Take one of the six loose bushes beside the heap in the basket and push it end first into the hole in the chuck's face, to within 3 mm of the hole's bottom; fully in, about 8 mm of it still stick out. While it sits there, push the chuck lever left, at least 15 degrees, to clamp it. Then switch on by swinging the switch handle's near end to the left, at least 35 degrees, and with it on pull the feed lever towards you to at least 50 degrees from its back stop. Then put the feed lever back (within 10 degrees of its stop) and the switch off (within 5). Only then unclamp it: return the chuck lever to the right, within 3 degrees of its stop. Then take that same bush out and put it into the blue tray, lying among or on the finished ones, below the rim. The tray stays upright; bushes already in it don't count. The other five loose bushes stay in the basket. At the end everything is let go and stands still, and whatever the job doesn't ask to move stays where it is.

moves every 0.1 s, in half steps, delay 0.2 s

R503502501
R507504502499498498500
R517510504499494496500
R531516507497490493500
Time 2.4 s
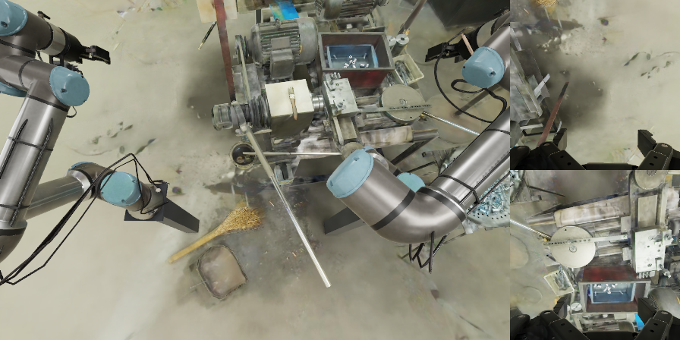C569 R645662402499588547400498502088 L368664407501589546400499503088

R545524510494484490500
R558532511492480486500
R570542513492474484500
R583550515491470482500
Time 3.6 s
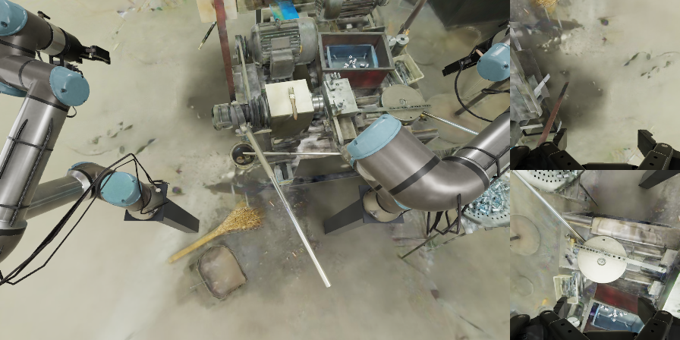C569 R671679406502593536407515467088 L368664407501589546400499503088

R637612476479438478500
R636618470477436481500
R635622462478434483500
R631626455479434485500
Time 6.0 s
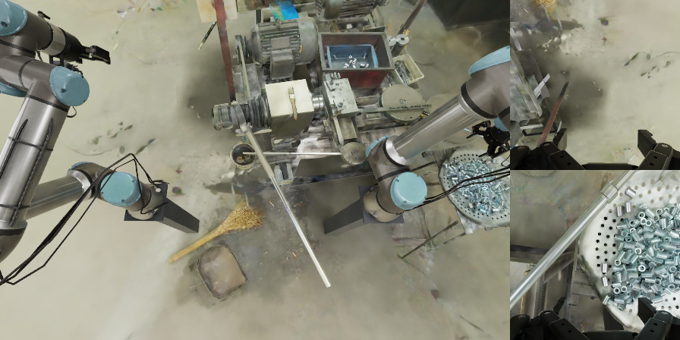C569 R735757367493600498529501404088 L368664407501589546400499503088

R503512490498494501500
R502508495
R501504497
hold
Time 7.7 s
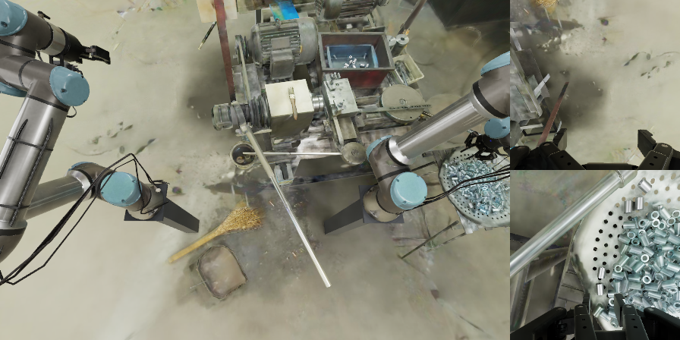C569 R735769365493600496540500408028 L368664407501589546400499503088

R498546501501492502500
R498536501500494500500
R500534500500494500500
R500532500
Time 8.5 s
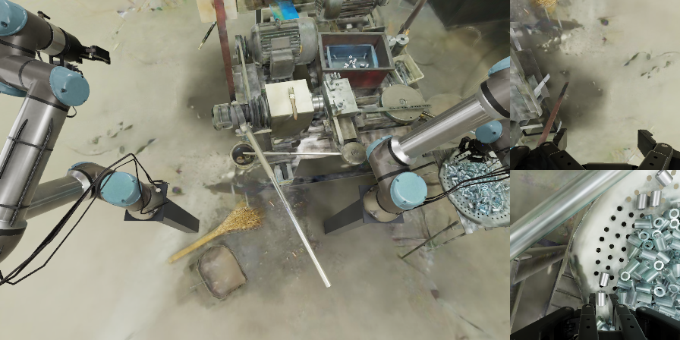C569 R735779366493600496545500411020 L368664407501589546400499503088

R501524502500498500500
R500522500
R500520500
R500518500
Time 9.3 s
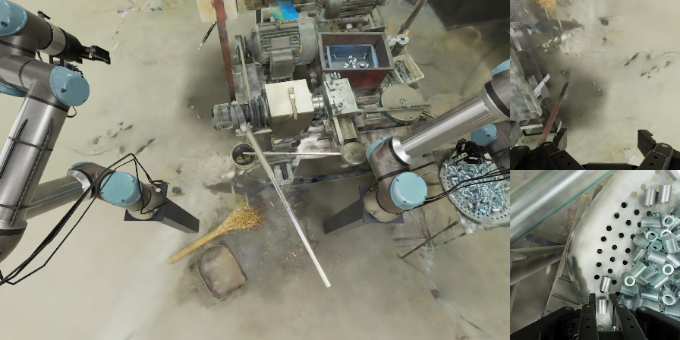C569 R735784366493600496546500411020 L368664407501589546400499503088

R500512500
R500510500
R498508501
R498508501
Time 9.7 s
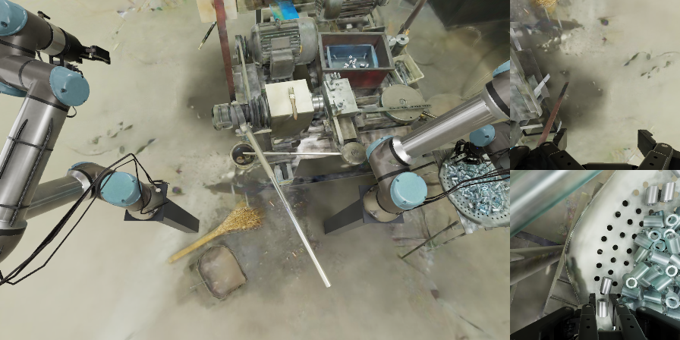C569 R735785366493600496546500411020 L368664407501589546400499503088

R500508500
R500508500
R500510500
R500510500
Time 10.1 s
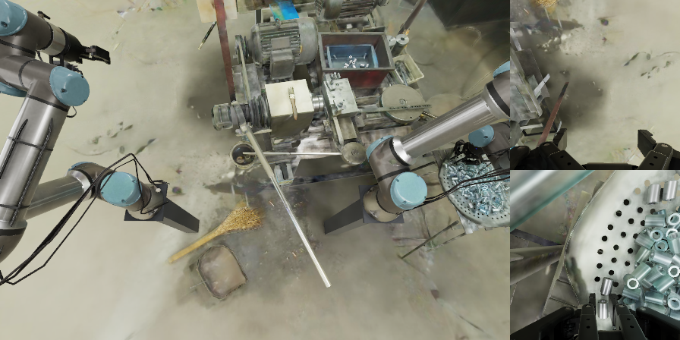C569 R735786366493600496546500411020 L368664407501589546400499503088

R500510500
R498510501
R498510501
R496510501
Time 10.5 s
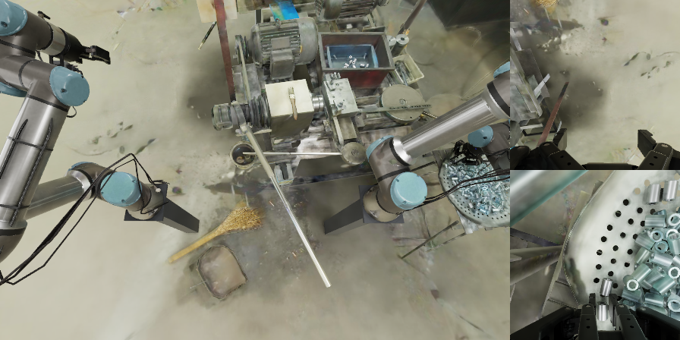C569 R736787365493600496547499411020 L368664407501589546400499503088

R498508501
R500504500
hold
hold
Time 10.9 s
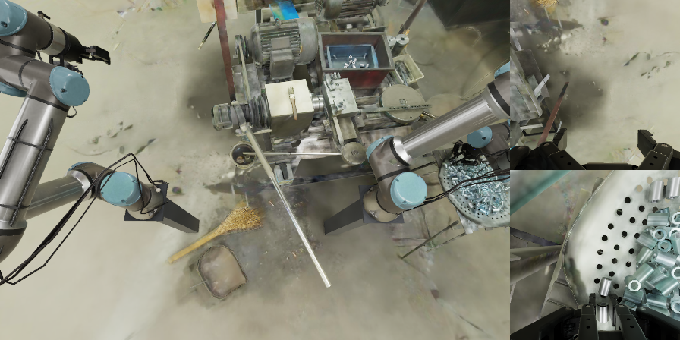C569 R735788366493600496546500411020 L368664407501589546400499503088

hold
R501500502500500500481
R501500502500500500481
R500500500500500500481
hold
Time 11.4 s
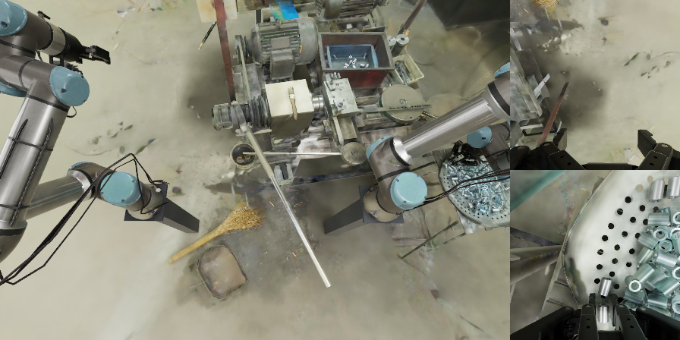C569 R735789366493600496547500411020 L368664407501589546400499503088

R500500500500500500486
R500500500500500500486
R501500502500500500486
hold
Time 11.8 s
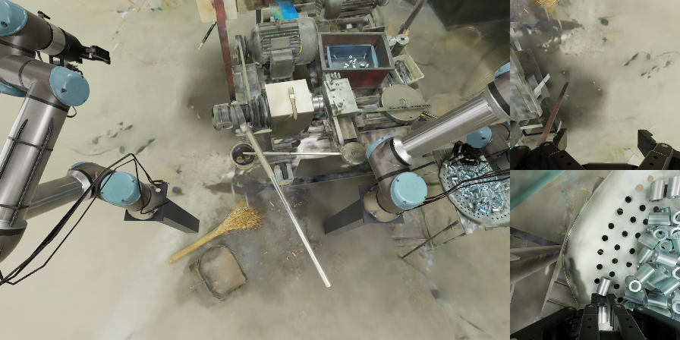C569 R735789366493600496547500411015 L368664407501589546400499503088

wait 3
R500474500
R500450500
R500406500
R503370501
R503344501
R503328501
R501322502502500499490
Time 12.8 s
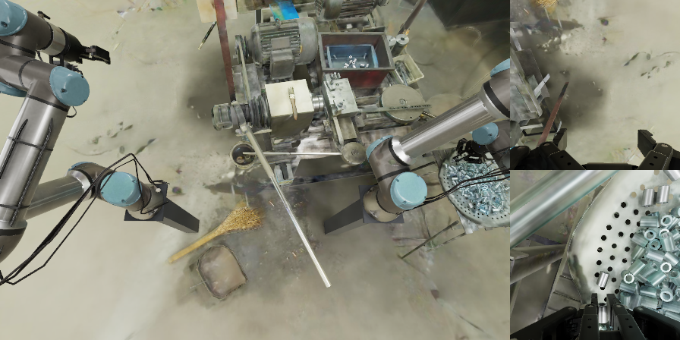C569 R735780366492600496547500411013 L368664407501589546400499503088

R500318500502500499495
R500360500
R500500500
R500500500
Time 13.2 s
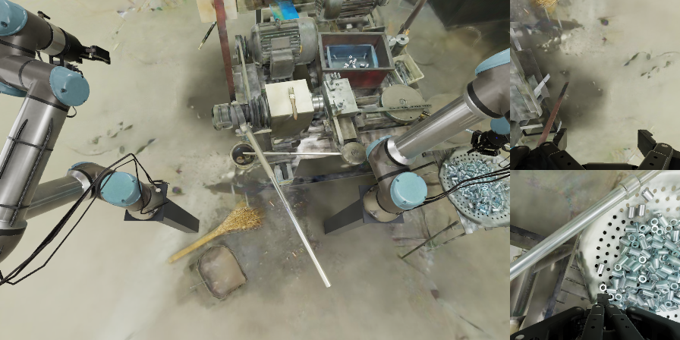C569 R735760366492600496547500412001 L368664407501589546400499503088

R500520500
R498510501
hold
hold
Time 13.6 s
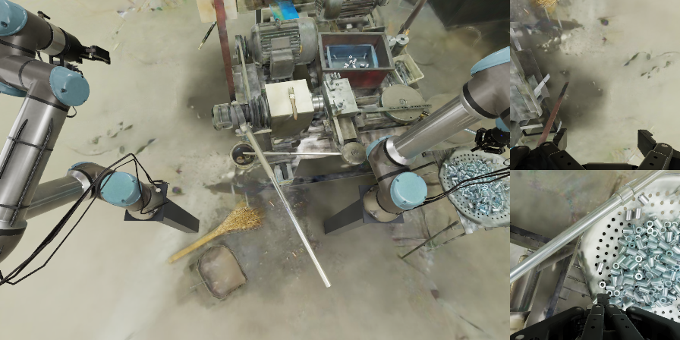C569 R735757366493600496547500412001 L368664407501589546400499503088

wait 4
R501500497
R503500492500494500500
R506500483500488500500
R510500470500480500500
R512500459502472499500
R515498447502466499500
R518498437504458499500
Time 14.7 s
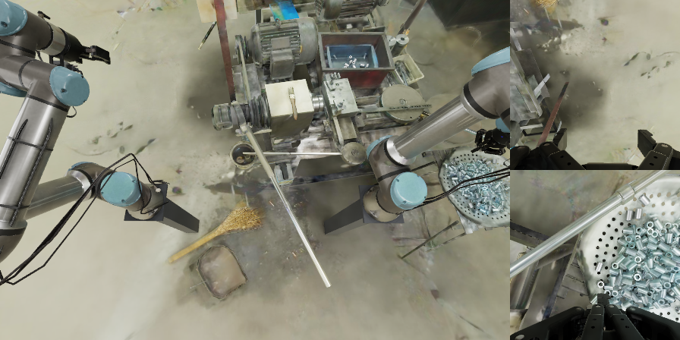C569 R736757364492600496550501414001 L368664407501589546400499503088

R519498428504452499500
R520498419503446497500
R521498412503440497500
R519498406503436497500
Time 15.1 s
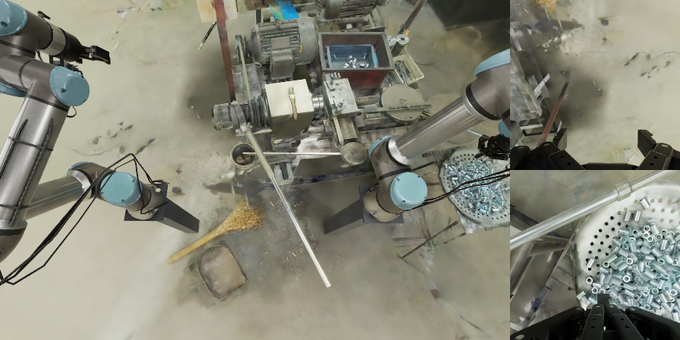C569 R738757357493600496564502423001 L368664407501589546400499503088

R517498401503434497500
R515498397503432497500
R513498396503430497500
R511498397501430497500
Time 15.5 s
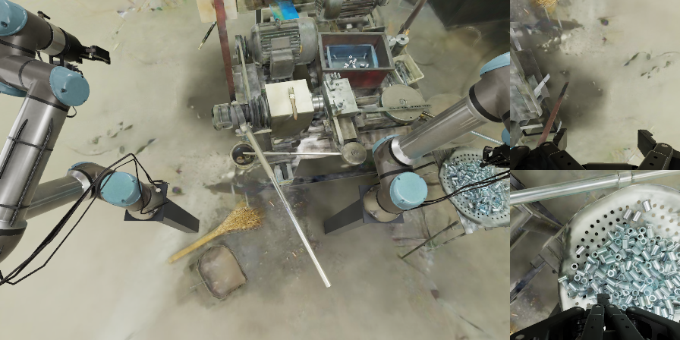C569 R740757347495600497581502442001 L368664407501589546400499503088

R507500398501430497500
R503500400499432498500
R500500403499434498500
R498498408499438498500
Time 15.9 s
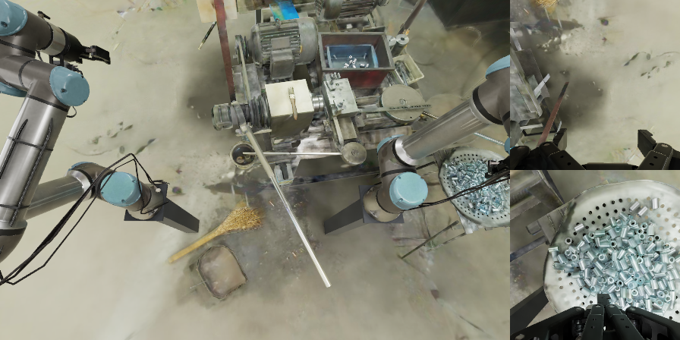C569 R741757335497600497595502468001 L368664407501589546400499503088

R497498415499442498500
R496498424499448498500
R495498433497454499500
R494498442497460499500
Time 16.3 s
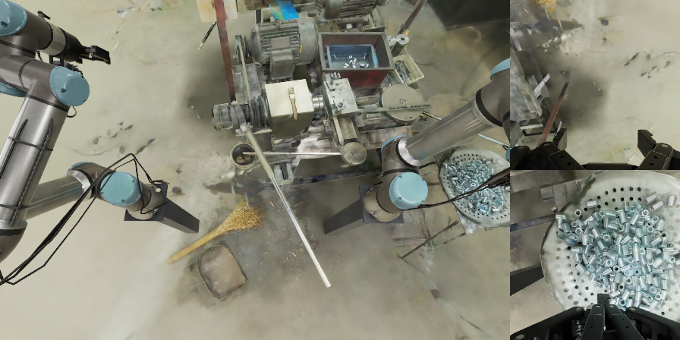C569 R741758324499600496600501494001 L368664407501589546400499503088

R497498454497468499500
R497498465499476498500
R499498477499486498500
R499498486499492498500
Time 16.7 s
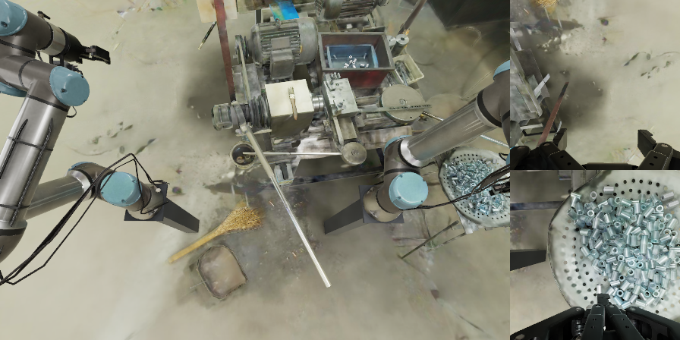C569 R740758317500600495599501511001 L368664407501589546400499503088

R500498494
R500498496
hold
hold
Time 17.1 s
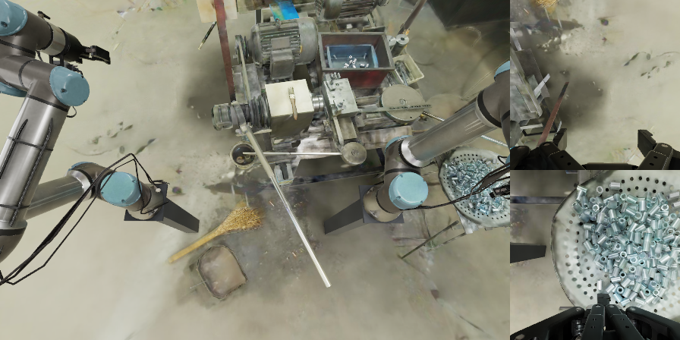C569 R740757315501600495599500516001 L368664407501589546400499503088

hold
R501510497500500500519
R501522497500500500519
R502534499500500500519
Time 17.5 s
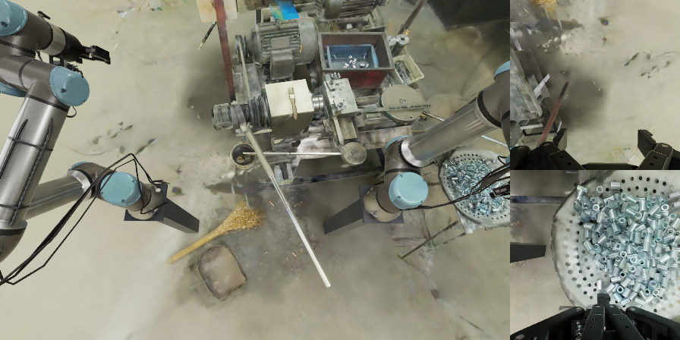C569 R740757314501600495599500516001 L368664407501589546400499503088

R500534500500500500519
R500538500500500500512
R500542500
R500546500
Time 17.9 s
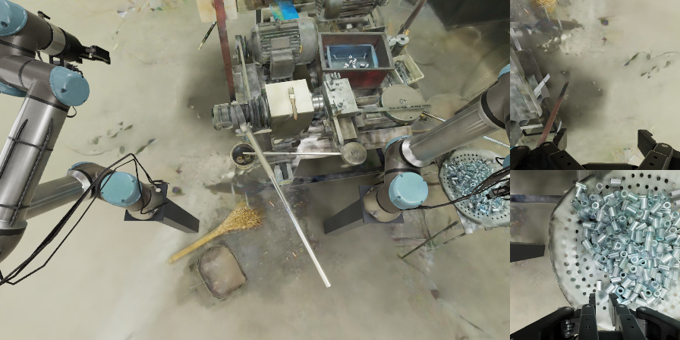C569 R740760314501600495599500516020 L368664407501589546400499503088

R498538501
R498540501
R498538501
R500540500
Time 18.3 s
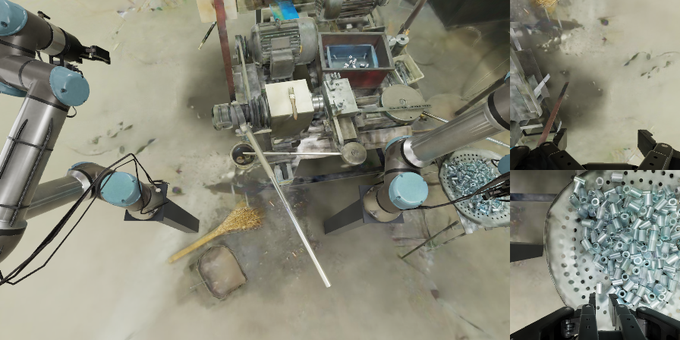C569 R741765314501600495599500516020 L368664407501589546400499503088

R500538500
R500538500
R500534500
R500532500
